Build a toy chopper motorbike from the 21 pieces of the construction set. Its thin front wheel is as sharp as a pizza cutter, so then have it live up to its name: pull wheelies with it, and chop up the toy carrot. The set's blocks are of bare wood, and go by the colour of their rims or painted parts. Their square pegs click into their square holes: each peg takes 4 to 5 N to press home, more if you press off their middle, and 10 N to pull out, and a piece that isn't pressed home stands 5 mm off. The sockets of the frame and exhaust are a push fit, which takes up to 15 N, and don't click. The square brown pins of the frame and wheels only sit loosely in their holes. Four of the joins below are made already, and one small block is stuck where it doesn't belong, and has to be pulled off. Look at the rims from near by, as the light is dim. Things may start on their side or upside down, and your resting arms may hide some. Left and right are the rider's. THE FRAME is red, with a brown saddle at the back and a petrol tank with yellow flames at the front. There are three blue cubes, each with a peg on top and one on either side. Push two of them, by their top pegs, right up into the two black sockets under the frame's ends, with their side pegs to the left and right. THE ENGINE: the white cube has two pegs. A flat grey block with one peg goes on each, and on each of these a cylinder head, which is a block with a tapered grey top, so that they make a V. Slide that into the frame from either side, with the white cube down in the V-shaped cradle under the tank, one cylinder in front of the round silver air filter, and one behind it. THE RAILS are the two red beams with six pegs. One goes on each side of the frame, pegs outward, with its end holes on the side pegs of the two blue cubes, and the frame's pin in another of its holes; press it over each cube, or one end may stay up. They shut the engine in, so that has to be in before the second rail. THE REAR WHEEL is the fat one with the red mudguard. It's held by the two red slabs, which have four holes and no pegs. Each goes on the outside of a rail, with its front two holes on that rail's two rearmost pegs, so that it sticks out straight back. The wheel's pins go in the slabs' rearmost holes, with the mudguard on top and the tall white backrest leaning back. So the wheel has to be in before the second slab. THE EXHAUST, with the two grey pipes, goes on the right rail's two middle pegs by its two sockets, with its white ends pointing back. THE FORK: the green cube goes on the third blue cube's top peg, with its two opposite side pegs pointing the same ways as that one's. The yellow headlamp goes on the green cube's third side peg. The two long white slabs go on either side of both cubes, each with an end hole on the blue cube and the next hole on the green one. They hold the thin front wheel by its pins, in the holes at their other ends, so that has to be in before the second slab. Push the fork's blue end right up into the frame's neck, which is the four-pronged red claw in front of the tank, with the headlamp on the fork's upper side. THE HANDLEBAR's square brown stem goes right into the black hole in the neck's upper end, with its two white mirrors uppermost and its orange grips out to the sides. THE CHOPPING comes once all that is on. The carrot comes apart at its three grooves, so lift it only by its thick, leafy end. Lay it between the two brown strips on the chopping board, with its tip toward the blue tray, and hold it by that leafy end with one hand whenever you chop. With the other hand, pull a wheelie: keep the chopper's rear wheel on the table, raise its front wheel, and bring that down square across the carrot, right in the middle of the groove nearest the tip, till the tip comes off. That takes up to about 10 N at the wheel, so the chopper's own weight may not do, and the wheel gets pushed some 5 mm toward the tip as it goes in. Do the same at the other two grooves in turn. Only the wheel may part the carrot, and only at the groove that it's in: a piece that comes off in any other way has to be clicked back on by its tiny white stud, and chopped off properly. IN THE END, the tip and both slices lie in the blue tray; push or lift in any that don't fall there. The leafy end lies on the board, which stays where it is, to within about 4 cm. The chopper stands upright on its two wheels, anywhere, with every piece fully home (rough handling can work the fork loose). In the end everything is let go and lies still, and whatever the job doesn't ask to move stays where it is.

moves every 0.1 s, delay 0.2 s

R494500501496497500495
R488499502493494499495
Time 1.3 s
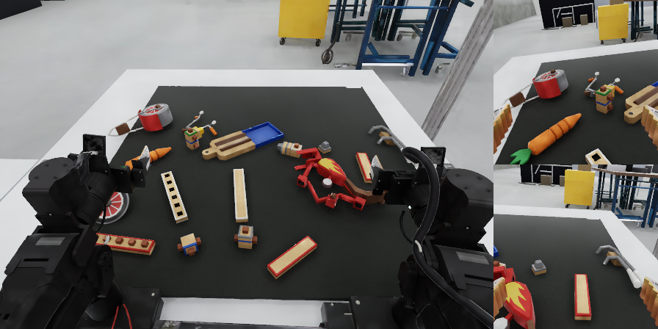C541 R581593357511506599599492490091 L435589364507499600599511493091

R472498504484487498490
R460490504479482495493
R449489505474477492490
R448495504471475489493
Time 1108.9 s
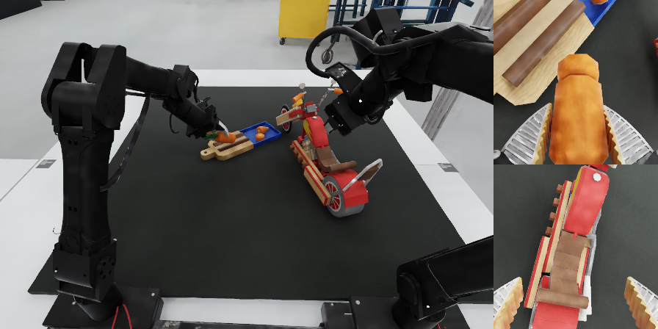C541 R558578375494581558590479539068 L483618420562573528578445470034

R506494483489507513500 L519514544552525503490
R499494486493503509500 L518518542552524504490
R497493490497502506500 L517515537548521503490
R498492492499501504500 L515512533545518503490
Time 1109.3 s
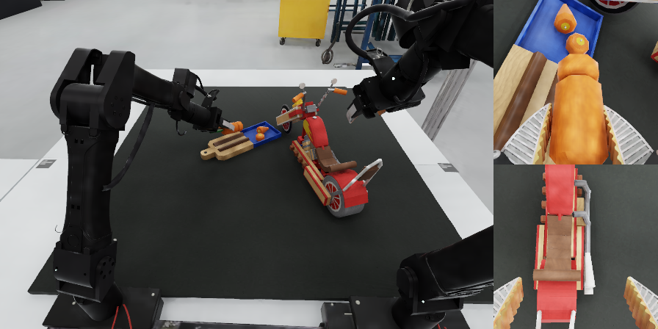C541 R564576373489586550595495529068 L487621430569559541567468433034

R499491494500501503500 L512512524535513502490
R500491494 L509514517526509501490
R500491494 L507515511518506499490
R501491495 L506517507513505499490
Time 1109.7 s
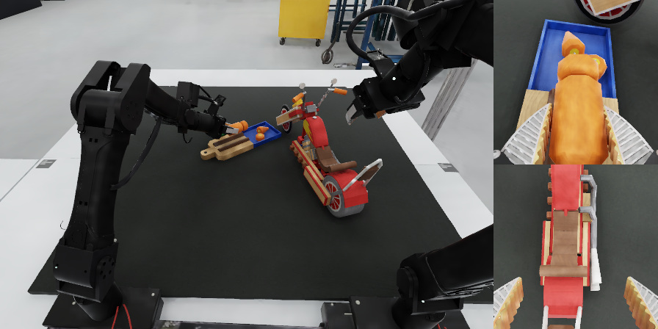C541 R563576372488587549595497530068 L490626437573549547558492419034

R501491495 L505516504510504499490
R501491495 L504515503509503499490
R501490495 L504511503508503498490
R501491495 L504510502507502498490
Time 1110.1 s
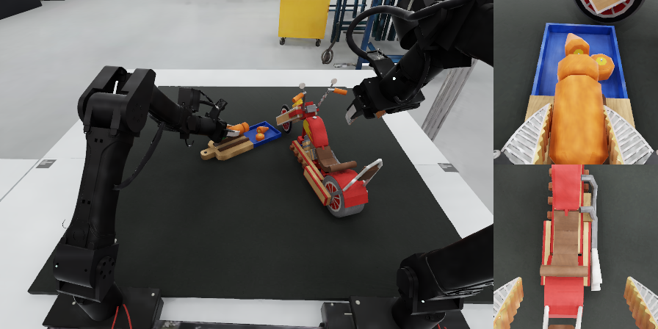C541 R563576372488587548595497530068 L490628438574547548556496417034

R500491496 L503510502506502499490
R500492496 L503510501506502499490
R500492496 L503510501506502499490
R500491496 L503510501506502499490
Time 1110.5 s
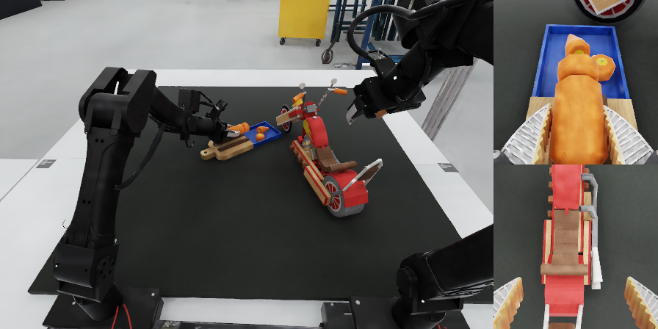C541 R563576372487587548596498530068 L491629438575546549556497417034

R500491496 L503510501506502499490
R500491497 L503510501506502499490
R500491497 L503509502506502499490
R500491497 L503508502505502499490
R500491497 L503501503505501498490
R500491497 L503495504506501498490
R500491497 L503494504506501498490
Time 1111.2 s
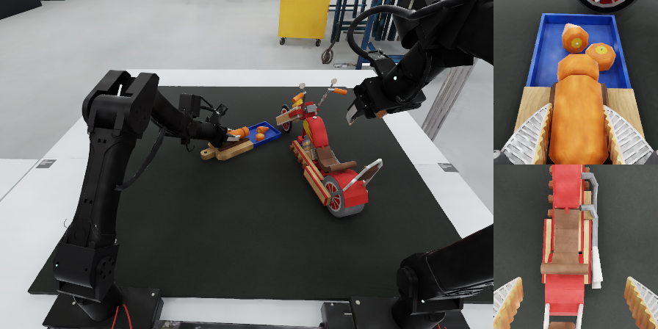C541 R563576372487587548596498530068 L491633438575546548555497417034

R500491497 L503494504506501498490
R500491497 L503495504506501498490
R500493497 L503495504505501499490
R500495497 L502495504505501499490
